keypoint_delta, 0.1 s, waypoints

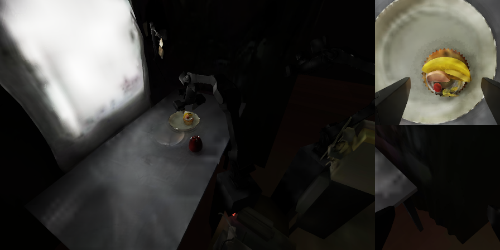R 584 351 913, -24 63 73, 95 0 32, 86. L 3 542 829, -13 96 25, 87 -1 50, 65. Camera 645, 0 62 79, 100 0 0

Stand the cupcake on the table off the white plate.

R500500500496500498504500501 L500501500496500498504499502
